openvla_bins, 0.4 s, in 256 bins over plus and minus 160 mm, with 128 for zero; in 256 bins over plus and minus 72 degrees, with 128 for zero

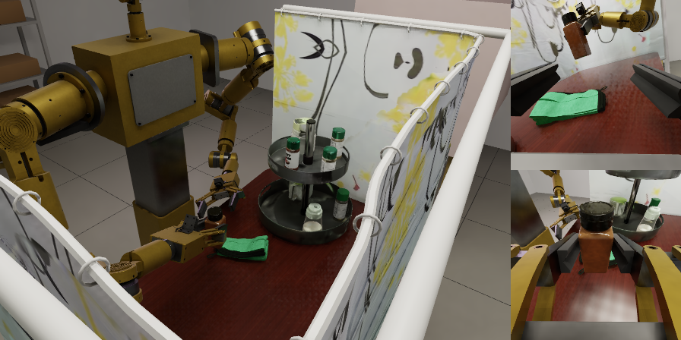R -106 142 994, 32 -7 94, 93 18 -31, 41. L -121 131 1182, -10 45 -89, -94 24 23, 90. Camera 803, 0 -86 -52

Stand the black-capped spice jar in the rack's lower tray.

128 128 128 128 128 128 0 122 77 163 113 148 115 253
